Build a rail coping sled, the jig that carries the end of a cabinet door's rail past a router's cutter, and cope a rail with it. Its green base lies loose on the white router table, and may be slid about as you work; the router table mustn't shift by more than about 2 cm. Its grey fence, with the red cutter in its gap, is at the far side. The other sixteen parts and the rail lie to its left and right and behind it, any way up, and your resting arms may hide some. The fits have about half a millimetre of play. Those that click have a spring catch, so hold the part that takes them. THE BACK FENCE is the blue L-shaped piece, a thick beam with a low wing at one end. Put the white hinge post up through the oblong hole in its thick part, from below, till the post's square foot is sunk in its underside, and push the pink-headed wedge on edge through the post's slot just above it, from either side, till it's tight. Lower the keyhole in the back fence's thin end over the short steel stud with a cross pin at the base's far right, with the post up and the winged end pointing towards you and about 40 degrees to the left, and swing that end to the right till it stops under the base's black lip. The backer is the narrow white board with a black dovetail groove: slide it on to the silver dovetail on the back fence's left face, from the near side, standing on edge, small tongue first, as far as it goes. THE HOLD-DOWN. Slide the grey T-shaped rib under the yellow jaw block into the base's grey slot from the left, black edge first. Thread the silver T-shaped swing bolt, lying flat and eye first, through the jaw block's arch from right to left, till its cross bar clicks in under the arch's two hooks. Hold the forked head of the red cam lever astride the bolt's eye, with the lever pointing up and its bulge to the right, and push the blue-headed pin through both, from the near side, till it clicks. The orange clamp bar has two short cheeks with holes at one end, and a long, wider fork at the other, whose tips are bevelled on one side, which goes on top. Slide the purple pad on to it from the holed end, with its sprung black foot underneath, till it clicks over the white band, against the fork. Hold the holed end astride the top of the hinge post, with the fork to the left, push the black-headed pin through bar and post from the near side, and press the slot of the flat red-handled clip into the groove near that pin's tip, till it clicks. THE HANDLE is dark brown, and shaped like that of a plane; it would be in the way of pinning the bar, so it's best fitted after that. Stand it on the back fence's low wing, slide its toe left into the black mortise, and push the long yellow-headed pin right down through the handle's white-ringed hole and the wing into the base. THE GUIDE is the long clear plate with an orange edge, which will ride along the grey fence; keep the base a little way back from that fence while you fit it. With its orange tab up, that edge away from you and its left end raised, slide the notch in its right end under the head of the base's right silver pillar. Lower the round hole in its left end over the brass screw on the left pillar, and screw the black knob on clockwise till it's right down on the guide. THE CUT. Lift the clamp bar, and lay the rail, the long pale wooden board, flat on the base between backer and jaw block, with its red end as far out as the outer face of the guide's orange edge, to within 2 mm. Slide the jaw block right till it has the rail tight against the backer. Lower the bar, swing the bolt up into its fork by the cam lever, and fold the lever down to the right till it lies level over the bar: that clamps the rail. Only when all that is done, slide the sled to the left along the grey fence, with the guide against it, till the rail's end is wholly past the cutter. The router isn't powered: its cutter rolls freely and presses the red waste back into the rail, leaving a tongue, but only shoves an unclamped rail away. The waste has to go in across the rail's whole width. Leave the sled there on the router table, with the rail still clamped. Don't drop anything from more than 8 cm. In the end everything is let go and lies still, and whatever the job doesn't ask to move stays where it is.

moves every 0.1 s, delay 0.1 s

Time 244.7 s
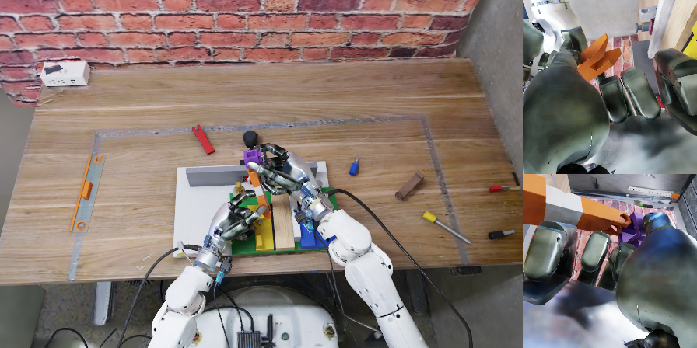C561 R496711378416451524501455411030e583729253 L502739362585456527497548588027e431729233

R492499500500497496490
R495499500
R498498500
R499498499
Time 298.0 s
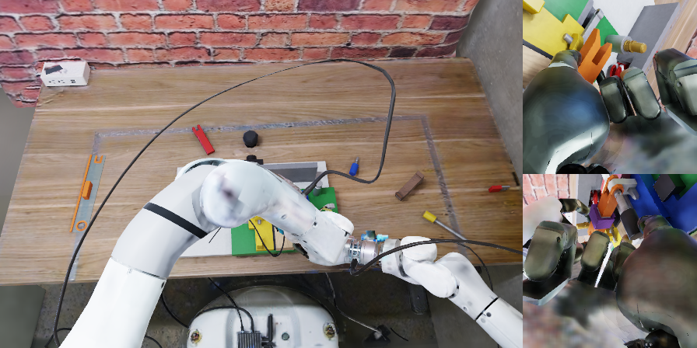C561 R532760352474582550596528504017e626694253 L505757367459591500491497600026e484638320

R499500504
hold
hold
hold
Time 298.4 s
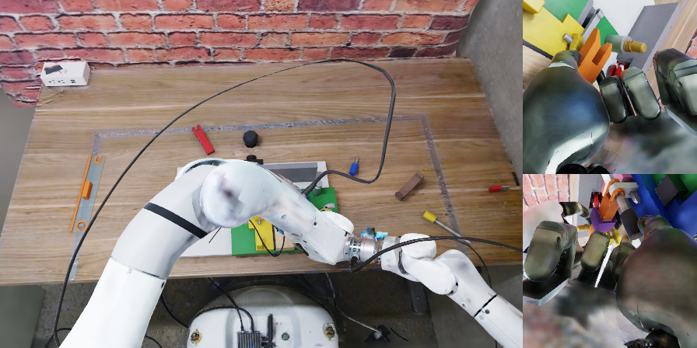C561 R532760353474582550596528504017e626695254 L505757367459591500491497600026e484638320

R499500502
R499500505
R499500506
R500500507
R502497509501501501490
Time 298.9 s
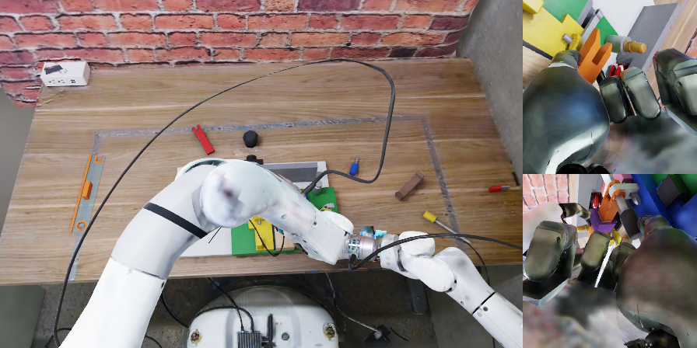C561 R531760354473583549596528504017e625695255 L505757367459591500491496600026e484638320

R500500500500500500490
R500500500
hold
hold
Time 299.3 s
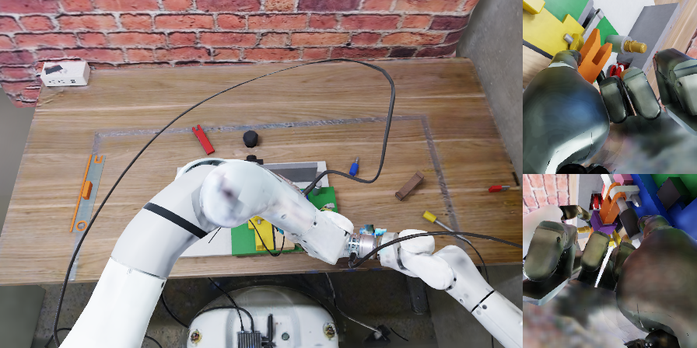C561 R531760355473583549596528504017e625696256 L505757367459591499491497600026e484638320

hold
hold
hold
R500500499
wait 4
R500500502
R500500505
R500500506
R500500507
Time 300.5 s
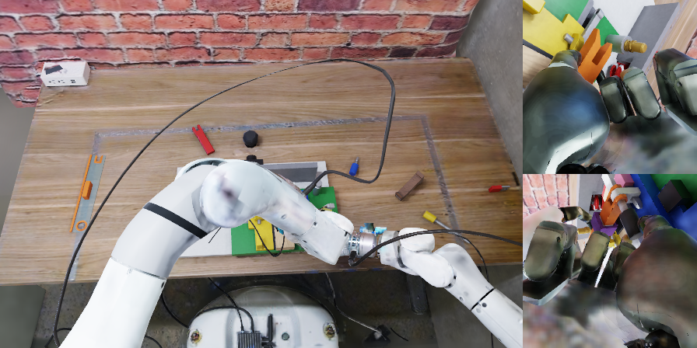C561 R532760356473583549596528505017e625696257 L505757367459591500491497600026e484638320

R499500507
R500500507500501499490
R501499508
R503497508
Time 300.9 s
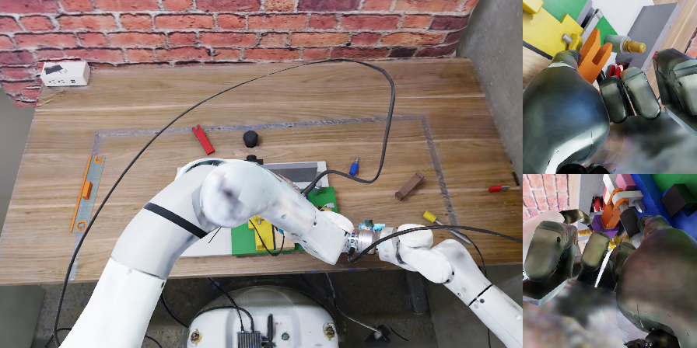C561 R531760358474583549596528504017e624697258 L505757367459591500491496600026e484638320

R503497508
R502497509
R502498507
R501498505
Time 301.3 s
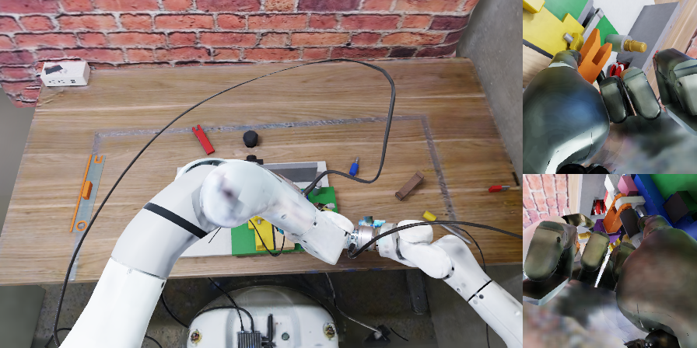C561 R532760360474583549596527504017e624697260 L506757367459591500492496600026e484638320

R501498504
R501498504
R501499504
R501499504
R501499503
R501499502
